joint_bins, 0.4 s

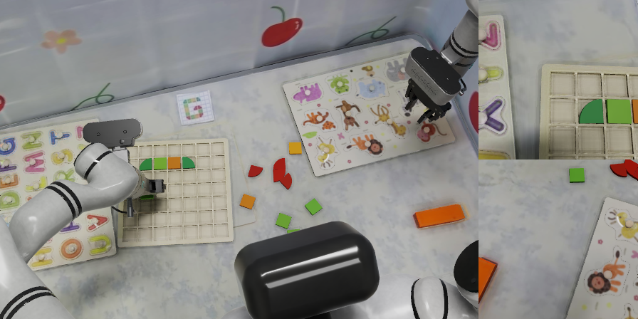R joints 52 68 -119 -34 -90 -92 59, 374 -380 132, -6 16 -98, 94 35 0, 30. L joints -58 -82 149 78 109 55 -226, 397 157 37, 21 -12 -97, -21 -97 7, 24. Camera -47 97 1212, 36 -11 -93, -28 -96 0

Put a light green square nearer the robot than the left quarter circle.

128 128 128 128 128 128 128 120 127 127 126 119 122 127 138 78
